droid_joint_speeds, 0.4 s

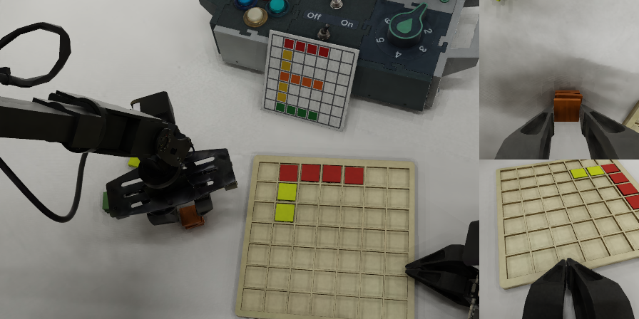R joints 9 43 67 -54 -67 -21, 190 -93 18, 23 81 -54, 96 -28 -1, 0. L joints -21 16 46 1 27 -39, 256 192 28, 0 0 -100, 28 -96 0, 22. Camera 0 4 729, 42 16 -89, 7 -99 -14

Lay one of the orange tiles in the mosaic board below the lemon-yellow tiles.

[-0.01, 0.00, 0.00, -0.01, 0.00, 0.00, 1.00, 0.00, -0.28, -0.02, 0.00, 0.31, 0.00, 0.80]
